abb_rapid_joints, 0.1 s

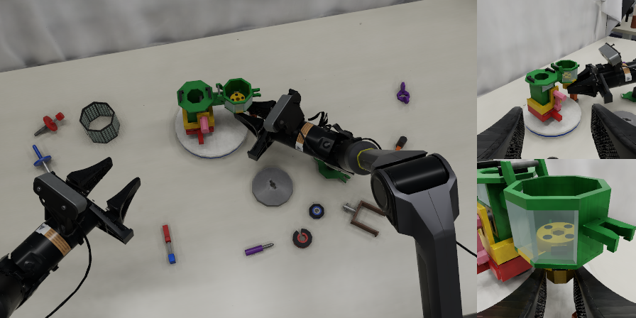R joints 5 139 -75 -51 -57 23, 517 -71 67, 62 76 -19, 78 -63 1, 20. L joints 1 88 -27 54 -58 -27, 343 153 212, 72 -67 -18, -68 -73 1, 52. Camera -6 9 986, 42 -5 -91, -13 -99 0
T_ROB_R: MoveAbsJ [5.5,139.5,-74.8,-50.6,-57.2,23.1], vmax, fine, tool0;
T_ROB_R: g_MoveTo 19.6;
T_ROB_L: MoveAbsJ [1.1,88.3,-26.7,54.3,-58.0,-27.4], vmax, fine, tool0;
T_ROB_L: g_MoveTo 51.8;

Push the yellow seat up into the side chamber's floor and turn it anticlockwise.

T_ROB_R: MoveAbsJ [4.2,141.0,-77.7,-56.4,-59.0,27.4], vmax, fine, tool0;
T_ROB_R: g_MoveTo 0.0;
